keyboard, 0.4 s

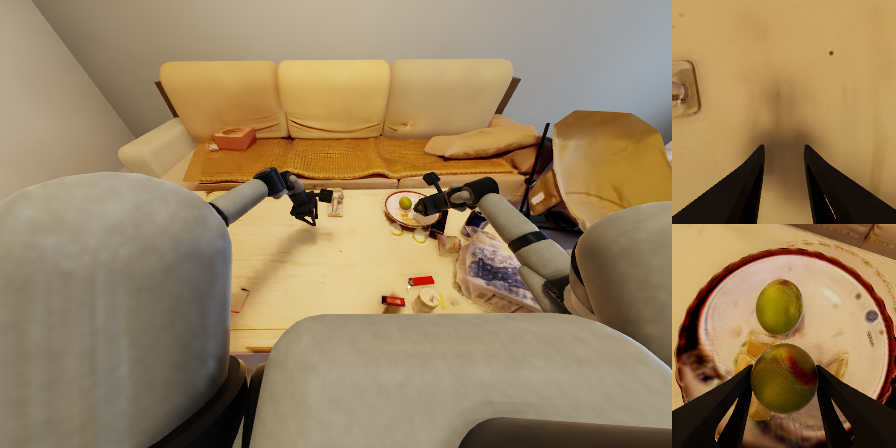R 332 487 558, -27 77 58, 91 1 41, 52. L -83 479 482, 36 93 -4, -14 1 -99, 33. Base. Camera 565, 0 72 69, 100 1 0

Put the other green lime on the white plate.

R> d4 r6 w6 i1 e1 x10
